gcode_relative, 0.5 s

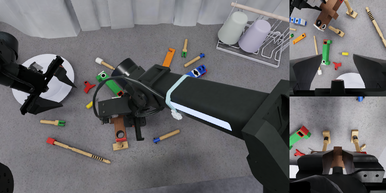R 352 -5 131, 6 31 -95, -99 14 -1, 18. L 443 145 194, -12 -51 -85, -47 78 -41, 65. Camera 157 6 756, 36 -11 -92, -29 -96 1

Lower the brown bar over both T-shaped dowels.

T1 G91 G1 X-5.1 Y10.6 Z-5.6 A0.4 B-0.2 C2.3 S0.0
T2 G91 G1 X0.0 Y0.0 Z0.0 A0.0 B0.0 C0.0 S66.2
